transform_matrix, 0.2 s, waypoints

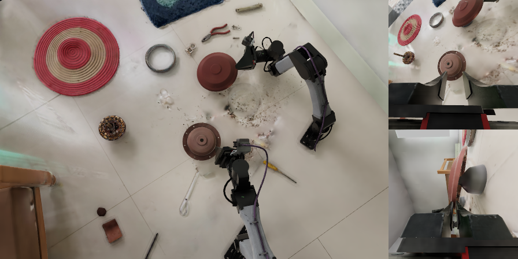R 471 -318 85, 71 70 3, 1 3 -100, 7. L 304 55 198, 69 -57 -44, -72 -60 -34, 43. Camera 298 264 1391, 12 -17 -98, -81 -59 0
right matrix: 0.699 0.010 0.715 0.471 -0.715 0.031 0.699 -0.318 -0.015 -0.999 0.029 0.085; gripper: 0.007
left matrix: 0.071 -0.721 0.690 0.304 -0.555 -0.603 -0.573 0.055 0.829 -0.342 -0.443 0.198; gripper: 0.043

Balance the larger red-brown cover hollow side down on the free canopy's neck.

right matrix: 0.699 -0.008 0.715 0.473 -0.715 0.010 0.699 -0.319 -0.013 -1.000 0.002 0.075; gripper: 0.000
left matrix: 0.073 -0.721 0.689 0.304 -0.555 -0.603 -0.573 0.055 0.829 -0.341 -0.444 0.198; gripper: 0.044
